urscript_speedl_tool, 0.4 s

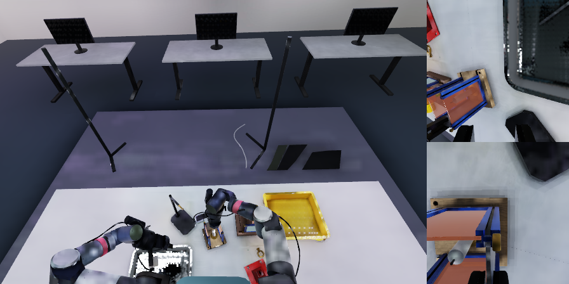R -50 1201 485, -16 99 -5, -30 0 95, 3. L -267 1127 327, 57 82 0, -82 57 1, 29. Camera 1337, -2 73 69, 100 3 0

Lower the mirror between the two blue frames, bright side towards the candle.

speedl(in_tool([-0.002, 0.002, 0.010, 0.00, 0.00, 0.00]), a=5) # right
rq_move(255) # right
speedl(in_tool([0.000, 0.000, 0.000, 0.00, 0.00, 0.00]), a=5) # left
rq_move(89) # left
